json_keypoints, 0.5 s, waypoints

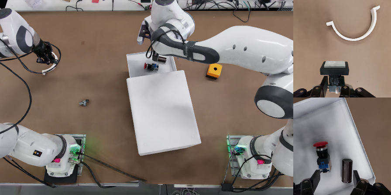R 472 -2 241, -1 3 -100, 97 -23 -2, 64. L 486 606 175, -1 0 -100, 99 -15 -1, 23. Camera -43 38 1056, 32 2 -95, 0 -100 -2
{"right": {"points": [474.1, -5.6, 360.5, 431.7, 7.8, 241.4, 513.3, -11.3, 239.7]}, "left": {"points": [486.7, 606.0, 294.7, 507.2, 602.8, 174.5, 464.9, 609.0, 174.8]}}

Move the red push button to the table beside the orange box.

{"right": {"points": [438.1, 0.7, 361.5, 398.0, 11.3, 241.5, 478.2, -10.2, 241.5]}, "left": {"points": [485.1, 605.6, 296.2, 495.5, 603.6, 176.3, 475.7, 606.5, 176.2]}}
